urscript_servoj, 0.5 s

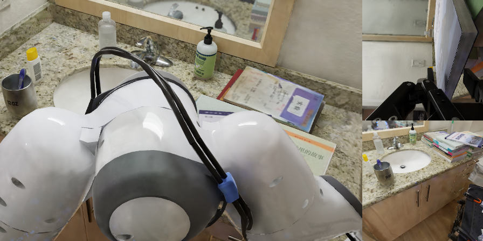R joints -81 31 -15 -117 71 72 114, 447 224 143, -36 93 -2, 3 -1 -100, 46. Camera 210 -266 813, 13 72 -68, 99 -10 8
servoj([-1.4136, 0.5474, -0.2569, -2.0381, 1.2351, 1.2572, 1.9975])
rq_move(123)

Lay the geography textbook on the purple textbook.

servoj([-1.4123, 0.5413, -0.2548, -2.0399, 1.2368, 1.2578, 2.0028])
rq_move(255)
